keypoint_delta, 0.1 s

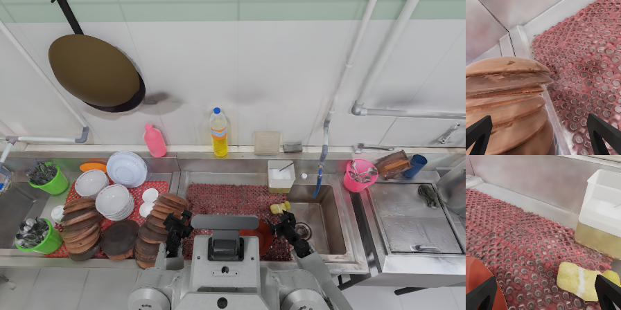R 194 1249 484, -42 33 85, 88 -7 47, 89. L -274 1215 465, 1 60 80, 85 42 -33, 89. Camera 1651, -2 82 57, 100 2 0

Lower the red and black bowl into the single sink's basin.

R510505488484516470470488503 L500498501
